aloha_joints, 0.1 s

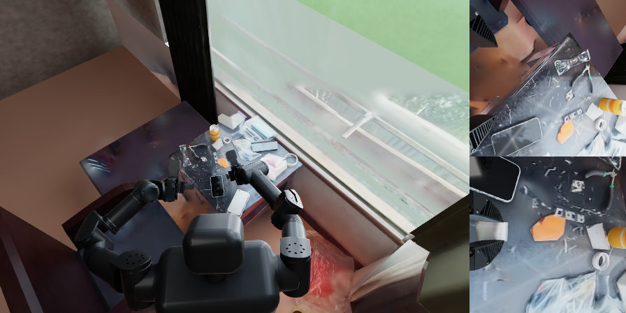R joints -55 -13 55 -54 -61 51 -17, 628 -75 45, 50 18 -85, 34 -94 0, 24. L joints -50 50 -58 -105 105 44 55, 526 176 157, 56 -10 -82, -18 -98 0, 87. Camera -170 -42 1420, 55 -3 -83, -7 -100 0
[-0.877, 0.876, -1.006, -1.834, 1.827, 0.775, 0.959, 0.92, -0.960, -0.225, 0.957, -0.951, -1.065, 0.893, -0.305, 0.26]

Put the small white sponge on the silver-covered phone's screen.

[-0.877, 0.876, -1.006, -1.834, 1.827, 0.775, 0.959, 0.93, -0.851, -0.154, 0.848, -1.079, -1.167, 0.903, -0.616, 0.24]
